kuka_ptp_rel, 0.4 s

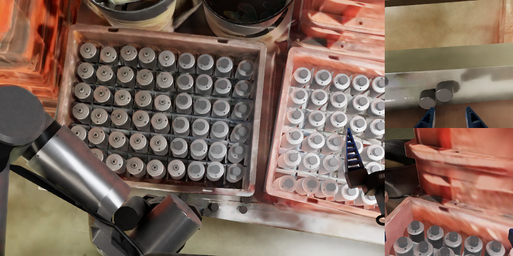R joints 29 -11 -30 -132 97 -46 33, 339 -318 229, 93 25 -27, 27 -96 2, 101. L joints -81 26 -104 -127 -135 -77 -32, 195 31 50, 17 -3 -98, 13 99 0, 24. Camera 180 -12 1020, 17 1 -98, 7 -100 0

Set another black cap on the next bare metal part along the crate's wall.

L: PTP_REL {A1 1.08, A2 -0.61, A3 -0.51, A4 0.63, A5 -1.93, A6 0.07, A7 1.20}
L: GRIP(23.1)
